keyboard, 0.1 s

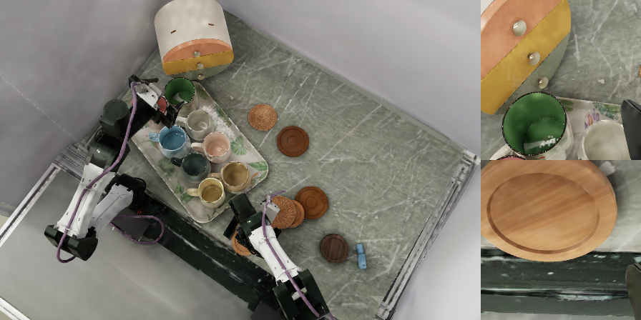R 20 1393 111, 0 100 3, 86 1 -52, 92. L -198 1108 497, 61 16 77, 76 13 -63, 92. Camera 1439, 0 96 26, 100 0 0

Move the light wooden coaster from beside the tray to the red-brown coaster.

R> a3
